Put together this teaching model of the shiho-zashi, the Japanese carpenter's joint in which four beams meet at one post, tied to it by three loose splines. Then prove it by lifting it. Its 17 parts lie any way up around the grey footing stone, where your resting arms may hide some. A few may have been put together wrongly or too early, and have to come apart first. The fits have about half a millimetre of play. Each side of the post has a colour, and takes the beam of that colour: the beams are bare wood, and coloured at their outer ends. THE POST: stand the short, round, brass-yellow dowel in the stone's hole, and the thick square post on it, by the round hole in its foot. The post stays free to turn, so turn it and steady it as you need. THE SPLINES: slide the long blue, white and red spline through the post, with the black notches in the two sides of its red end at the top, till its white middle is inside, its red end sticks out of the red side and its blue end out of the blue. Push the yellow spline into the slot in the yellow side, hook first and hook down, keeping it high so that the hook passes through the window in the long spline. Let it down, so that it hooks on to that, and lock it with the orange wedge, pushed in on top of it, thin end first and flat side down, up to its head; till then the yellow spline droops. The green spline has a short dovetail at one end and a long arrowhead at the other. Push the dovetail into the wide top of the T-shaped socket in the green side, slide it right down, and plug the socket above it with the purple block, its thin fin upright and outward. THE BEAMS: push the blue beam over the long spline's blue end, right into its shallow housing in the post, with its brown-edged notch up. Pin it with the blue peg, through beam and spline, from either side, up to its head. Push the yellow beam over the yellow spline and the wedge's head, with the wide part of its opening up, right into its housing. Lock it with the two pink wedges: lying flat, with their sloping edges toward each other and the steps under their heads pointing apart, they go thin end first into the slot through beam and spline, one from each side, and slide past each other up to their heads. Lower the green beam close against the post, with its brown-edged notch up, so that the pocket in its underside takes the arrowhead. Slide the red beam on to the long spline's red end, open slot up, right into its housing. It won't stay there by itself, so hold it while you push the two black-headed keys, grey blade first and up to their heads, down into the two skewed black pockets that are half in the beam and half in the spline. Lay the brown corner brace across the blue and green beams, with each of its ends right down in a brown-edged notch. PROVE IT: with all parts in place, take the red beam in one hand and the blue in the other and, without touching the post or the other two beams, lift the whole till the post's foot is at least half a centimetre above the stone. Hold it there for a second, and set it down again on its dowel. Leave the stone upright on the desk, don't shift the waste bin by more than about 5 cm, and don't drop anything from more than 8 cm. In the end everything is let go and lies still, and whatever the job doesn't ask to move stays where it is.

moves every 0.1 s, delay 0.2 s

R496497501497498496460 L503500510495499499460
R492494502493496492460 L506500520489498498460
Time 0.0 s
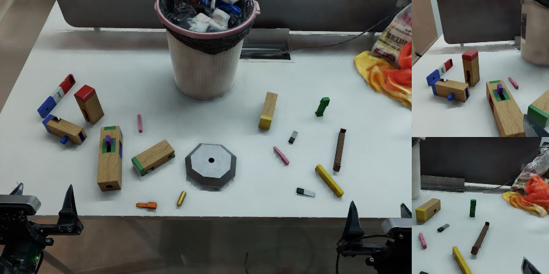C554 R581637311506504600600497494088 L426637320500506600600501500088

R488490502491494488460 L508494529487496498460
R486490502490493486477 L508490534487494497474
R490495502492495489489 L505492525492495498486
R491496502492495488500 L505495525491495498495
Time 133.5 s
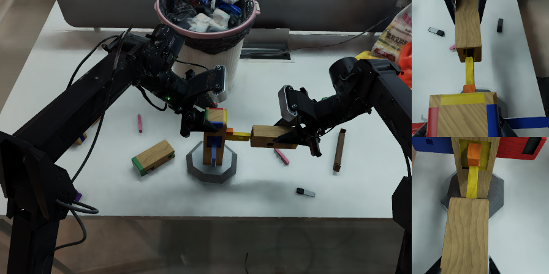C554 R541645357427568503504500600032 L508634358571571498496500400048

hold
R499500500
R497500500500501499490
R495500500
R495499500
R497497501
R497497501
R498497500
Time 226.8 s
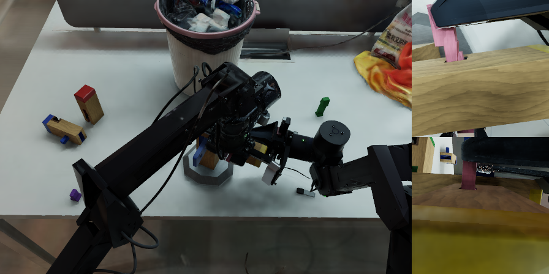C554 R523648360403498526502400500007 L515648342505599513586502449012

R491501484500491499493 L504500507
R491501484500491500493 L504500507
R491501484500491500493 L504500507
R492501484500491500493 L504500507
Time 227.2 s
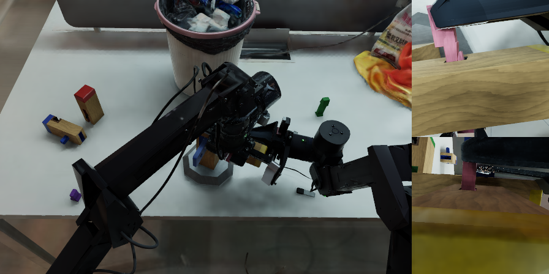C554 R522648360403499526501400500007 L515648342505599513586502449012

R492501485500491500494 L504499507
R494501486500492500494 L504499507
R494501486500492499494 L504500507
R494501486500492499494 L504500506
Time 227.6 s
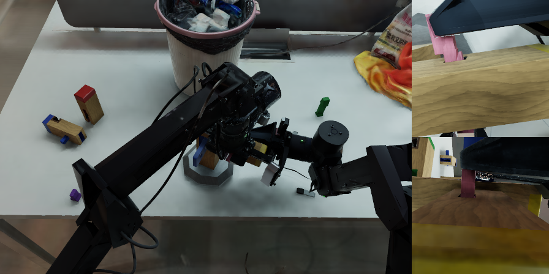C554 R522648359403498525502400500007 L515648342505599513586502449012

R494501486500492499494 L504500507
R494501486500492500493 L504500507
R494501486500492500493 L504499506
R494501486500492500493 L504500506
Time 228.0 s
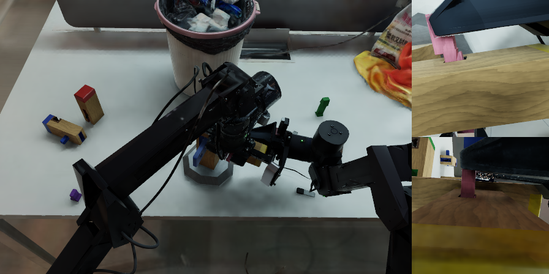C554 R522648359403499525501400500007 L515648342505599513586502449012

R494501486500492500494 L504500507
R494501486500492500494 L504500507
R494501486500492499494 L503500507
R494501486500491499494 L503499506
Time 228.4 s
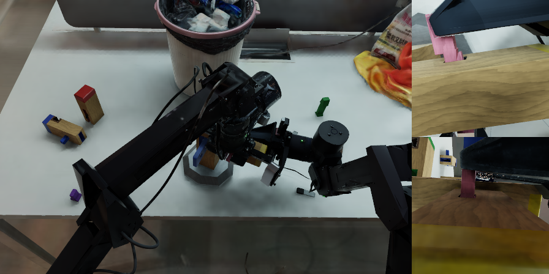C554 R522647359403498525502400500007 L515648342505599513586502449012

R494501486500490499494 L504500507
R494501486500489500493 L504500506
R494501485500489500494 L504500506
R495501485500488500494 L503500506
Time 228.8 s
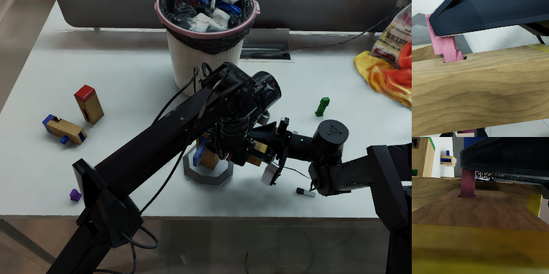C554 R522647360403499524501400500007 L515648342505599514587502450012

R495501484500488499494 L503500505
R495501484500488499494 L503500505
R495501484500488499494 L503500505
R495501484500487499494 L503500505
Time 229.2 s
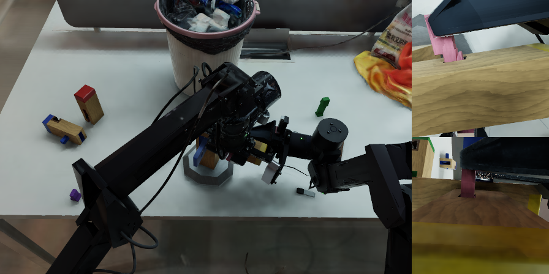C554 R521647360402498522502400500007 L515648342506599514587502450012

R495501483500487499494 L503500505
R495501483500488500494 L503500505
R496501483500489500494 L503500505
R496501484500490499494 L503500505
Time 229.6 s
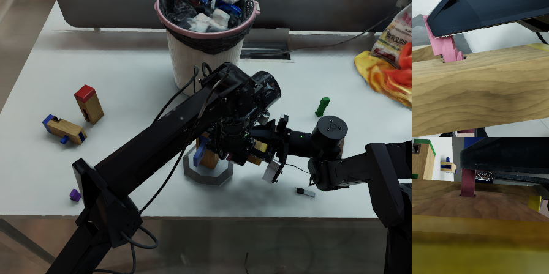C554 R521647360402499519501400500007 L515648342506599514587502450012

R496501484500490499494 L503500505
R496502484500490499494 L503500505
R496501484500490499493 L503500505
R496501484500490499494 L503500505
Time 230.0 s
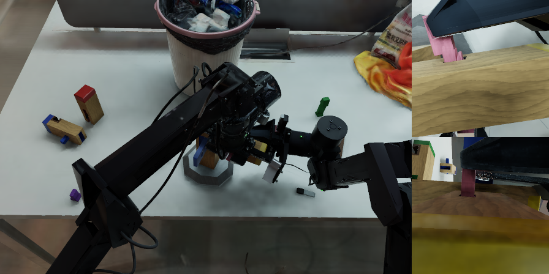C554 R521647360402498518502400500007 L515648342506599514587502450012

R496501484500491499494 L503500505
R496501483500491499494 L503500505
R496501484500491499494 L503500505
R496501484500491499493 L503500505
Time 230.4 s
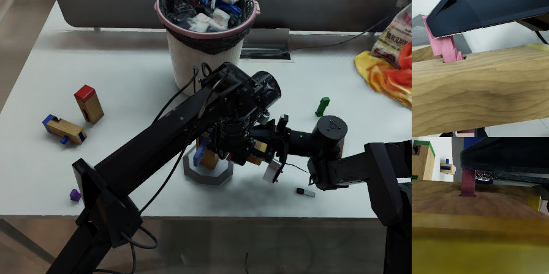C554 R521647360402498518502400500007 L515648342506599514587502450012

R496501484500491499493 L503500505
R496501484500491499493 L503500505
R496501484500491500493 L503500505501500498490
R496502484500491500493 L504499505501499498490
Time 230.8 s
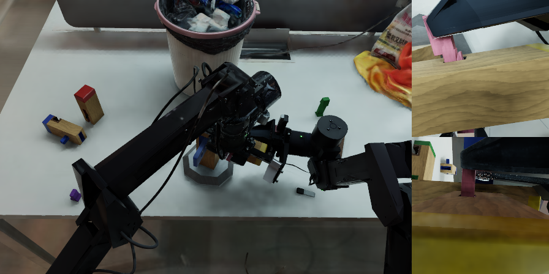C554 R521647360402499518501400500007 L515648342506599514587502450012

R496501484500491499493 L504500505501498498490
R495501485500491499494 L504500505501498498490
R495502485500491499494 L504500505502497498490
R495501484500491499493 L505500505502497498490
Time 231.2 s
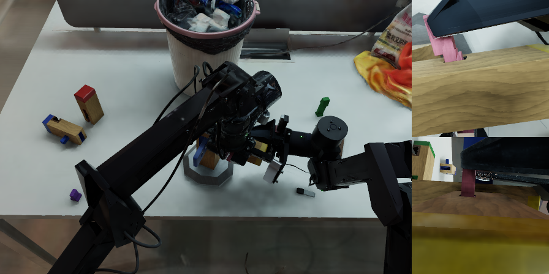C554 R521647360402498518502400500007 L515648342505599513587502451012

R495501484500491499494 L505500505502496498490
R495502484500491499494 L505500505501496498490
R495501484500491500494 L504500505501497498490
R495501484500491500494 L504500505502498498490
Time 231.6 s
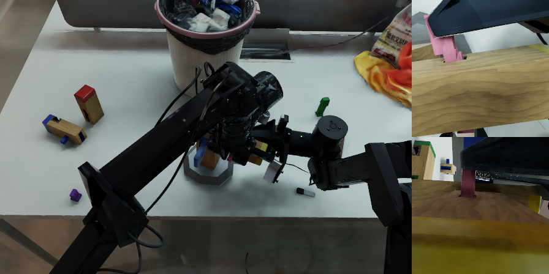C554 R521647360402499518501400500007 L515648342505599513588502453012

R495501484500490499494 L504500505502498498490
R495502484499490499494 L504500506502499498490
R496502484499491499494 L503500506502499498490
R496501484499491499494 L503500505
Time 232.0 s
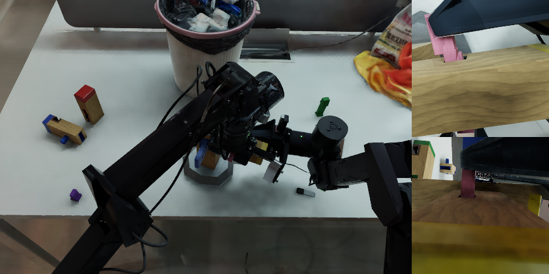C554 R521647360402498518502400499007 L516648342504599514589502455012

R495501484499491499494 L503500505
R495502484499491499494 L504500505
R496502484499491499494 L503500506
R496502484499491499494 L503500505
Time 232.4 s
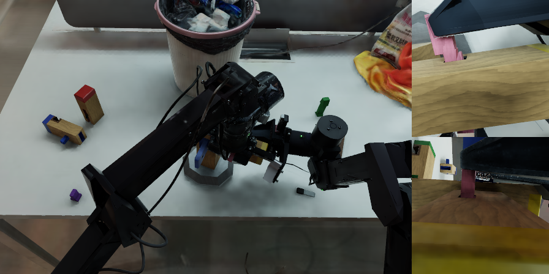C554 R521647360402498518501400499007 L516648342504599514589502455012

R496502484499491500494 L503500505
R495502484499491500494 L503500506
R495501484499491499494 L503500506
R496502484499491499494 L503500505
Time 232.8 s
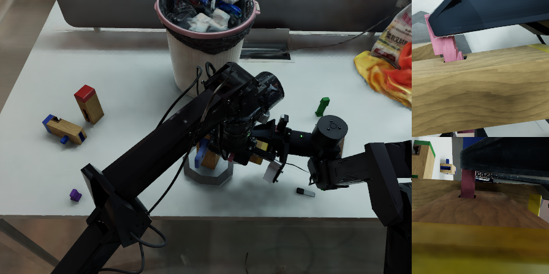C554 R521647360402498518502400499007 L516648342504599514589502455012

R496502484499491499494 L503500506
R496502484499491499494 L503500506
R495502484499491499494 L503500505
R496502484499491499494 L503500505
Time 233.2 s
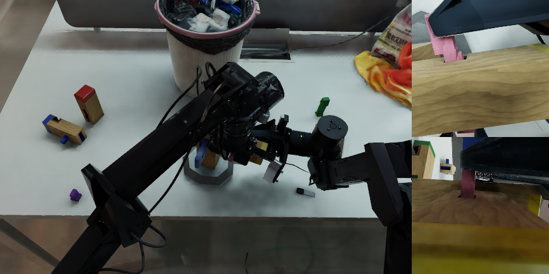C554 R521647360402498518502400499007 L516648342504599514589502455012

R496502484499491499494 L503500506
R495502484499491499494 L503500506
R496502484499491499494 L503500505
R496502484499491500494 L503500505
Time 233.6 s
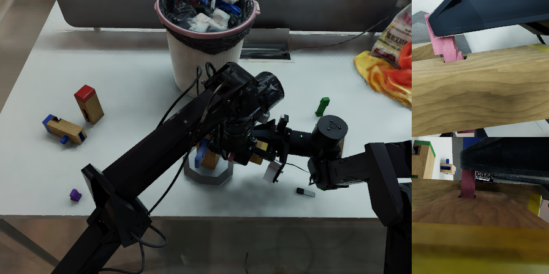C554 R521647360402498518501400499007 L516648342504599514589502455012

R496502484499491500494 L503500506
R495501484499491499494 L503500506
R495502484499491499494 L503500506
R496502484499491499494 L503500506
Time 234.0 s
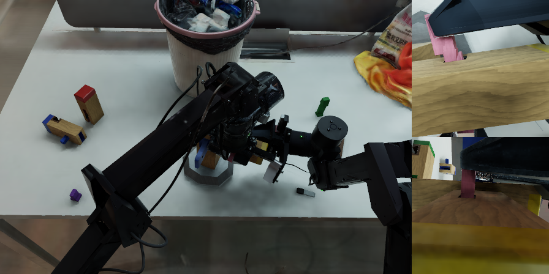C554 R521647360402498518502400499007 L516648342504599514589502455012

R496502484499491499494 L503500505
R495502484499491499494 L503500506
R496502486499493499494 L503499505503500497490
R497502487499495499494 L502499504504500497490
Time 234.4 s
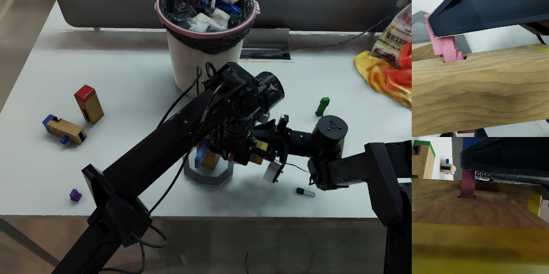C554 R521647360402498518502400499007 L516648342504599514589502455012

R498502489499497500494 L502499503505500496490
R499502492498499500494 L502499503505500496490
R500502495497500500494 L502499503505500496490
R501503497497502499494 L502499503505500496490
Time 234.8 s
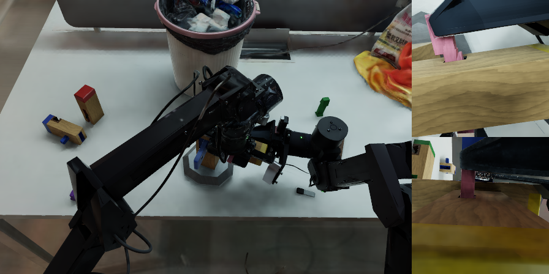C554 R521647359402498519501400497007 L515648341506598516589502454012

R502503499497503499494 L502498503505500496490
R503503501497504500494 L502498502505499496490
R502503501497503500494 L502498502503499497490
R502503500496502500494 L502498502502499498490
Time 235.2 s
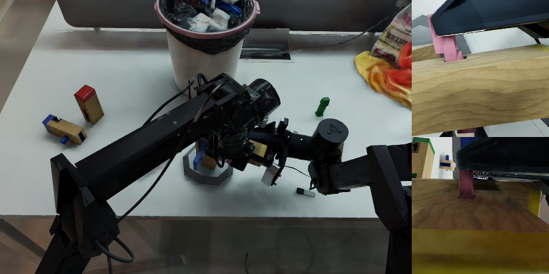C554 R521647358402499522501400497007 L515648341508597521589503454012

R501503500496501500494 L501498502
R501503499496501500494 L501498502
R500503498497501500494 L501498502
R500503497497500500494 L501498502
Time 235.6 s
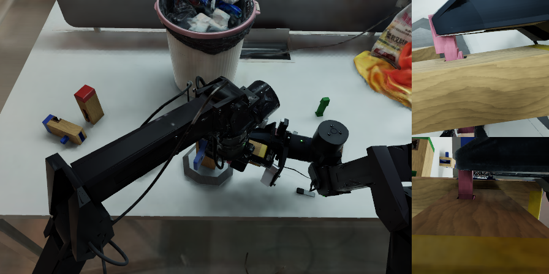C554 R521647359403498524501400497007 L515648341509597523588503454012

R500503497497499500494 L501498502
R499503496497499500494 L501498502
R499503495497499500494 L501498502
R499503495497499500494 L501498502
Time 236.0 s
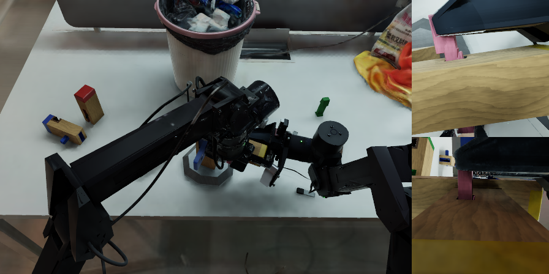C554 R521647359403498525501400497007 L515648341509597523589503454012

R499503495497498500494 L501498502
R499503495497498500494 L501498502
R499503494497498500494 L501498502
R499503494497497500494 L501498502
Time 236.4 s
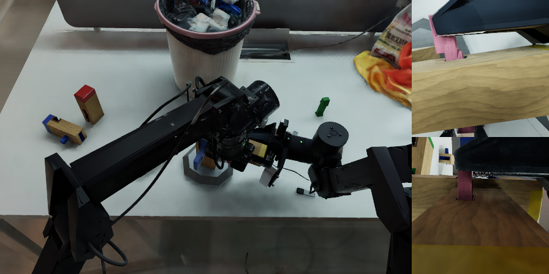C554 R521647359404498526501400497007 L515648341509597523589502454012

R499503494497497499494 L501498502
R499503494497497499494 L501498502
R499503494497497500494 L501498502
R499503494497497500494 L501498502
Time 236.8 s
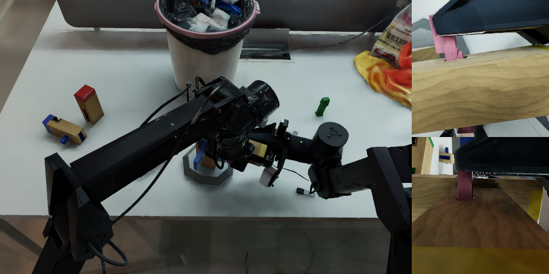C554 R521647359404498527501400497007 L515648341510597523589502454012

R499503494497497500494 L501499502
R499503494497497500494 L501499502
R499503494497497500494 L501498502
R499503494497497500494 L501498502
R499503494497497500494 L501499501
R498503493497497500494 L501499502500501500490
R498503491497497500494 L500499503499502500490
R497503490496497501494 L500499503499503500490
R497503489497496501494 L500499504499504501490
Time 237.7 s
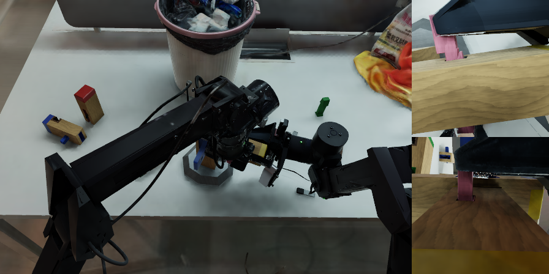C554 R521647359404499528501400498007 L515648341510597522589502454012

R496503487497495501494 L500499504499504501490
R495502486497494501494 L500500505499504501490
R494502484498493501494 L500500505499505501490
R493502483498492501494 L500500505499505501490
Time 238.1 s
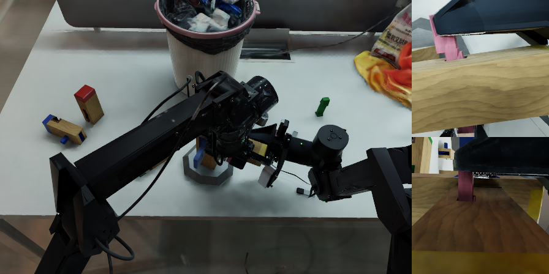C554 R522647359405498531502400501007 L515648341510598519587501451012

R493501481499491500494 L500500506500505501490
R492501480499491500494 L500501506500505501490
R492500480500490500494 L501500506501504501490
R491499480500489500494 L501499505501503500490
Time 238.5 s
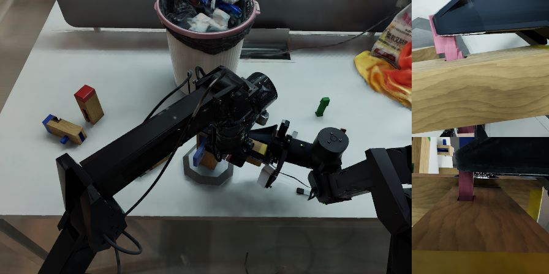C554 R522648359406497534504400503007 L515647342509598516586500449012

R491498480501489500494 L501498505502503500490
R491497480501489500494 L501498505502502500490
R491497480501489500494 L501498505502502500490
R491498480501489499494 L501498505502502500490
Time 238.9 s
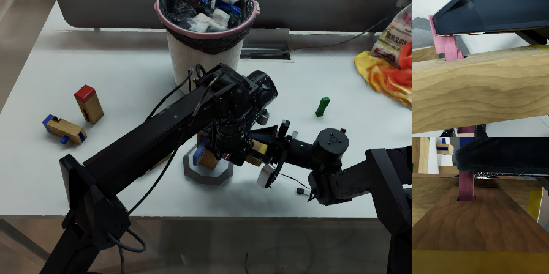C554 R522648359406497535504400504007 L515647342509599515585500447012

R491499480501488499494 L501500505503502500490
R491500480501488499494 L501501505503502500490
R491501480501488500494 L501502506503502500490
R491503480501489500494 L501503506503502500490
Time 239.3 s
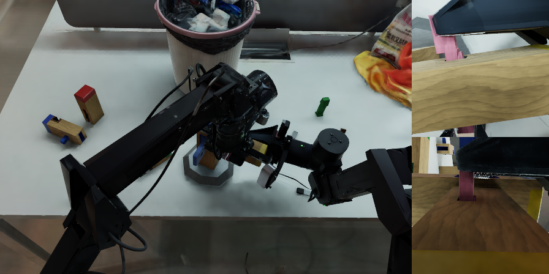C554 R522648359406498535504400504007 L515647342509599514585500447012

R491501480501489500494 L501502506503502501490
R491500480501489499494 L502500506502502501490
R491499480500489499494 L501499506502502501490
R491498480501488499494 L501498506503502500490
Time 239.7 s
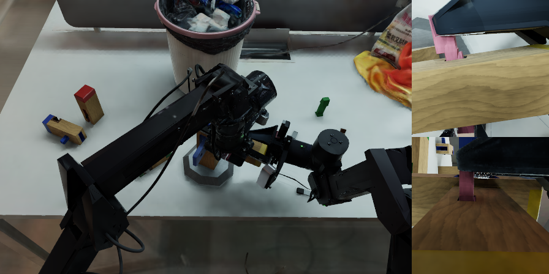C554 R522648359406497535504400503007 L515647342509599514585500447012

R491498481501488499494 L501499506503502500490
R491499480501488500494 L501500506503502500490
R491500480501488500494 L501500506503502500490
R491500480501489500494 L501501506503502500490
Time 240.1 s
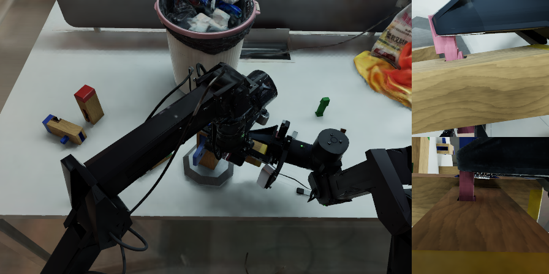C554 R522648359406497535504400504007 L515647342509599514585500447012

R491500480501489499494 L501501506503502500490
R491500481501488499494 L501501506503502500490
R491500481500488499494 L501501506503502500490
R491500481500489500494 L501501506503502500490
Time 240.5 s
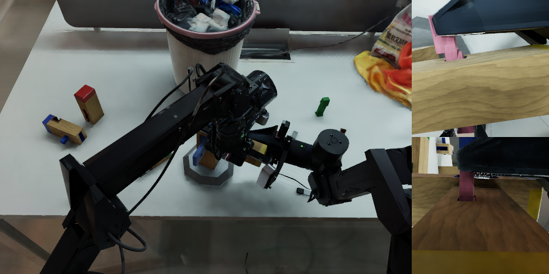C554 R522648359406497535504400503007 L515647341509599514585500447012

R492500480500489500494 L502501506503502500490
R492500481500489500494 L501501506503502500490
R491500481500489500494 L501501506503502500490
R491500481500489500494 L502501506503502501490
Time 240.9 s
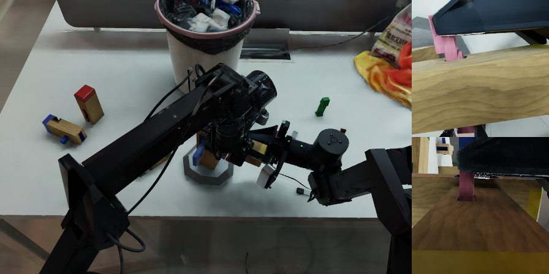C554 R522648359406497535504400503007 L515647341509599514585500447012

R491500481500489500494 L502501506503502501490
R492500481500489499494 L501501506503502501490
R491500481500489499494 L501501506503502500490
R491500481500489499494 L502501506503502500490
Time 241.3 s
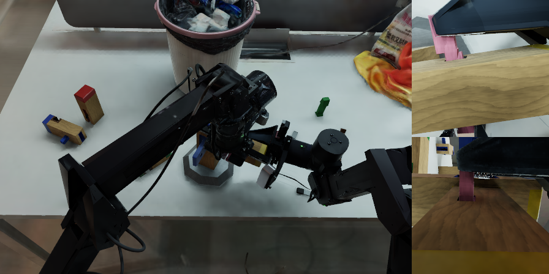C554 R522648359406497535504400503007 L515647341509599514585500447012

R492500481500489500494 L502501506503502500490
R492501481500489500494 L502501506503502501490
R497500491501495500494 L501500503501501500490
R503500502501501500494 L500500500500500500490
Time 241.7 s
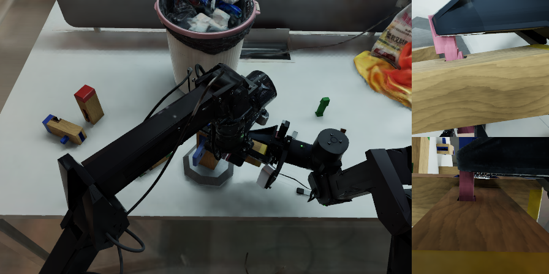C554 R522648359406497535504400503007 L515647341509599514585500447012

R503500501501501500528 L500500500500500500514
R502500501501501500528 L500500500500500500511
R503501502500501500520 L500501499500501500508
R507500510500505500500 L493504489496503504500
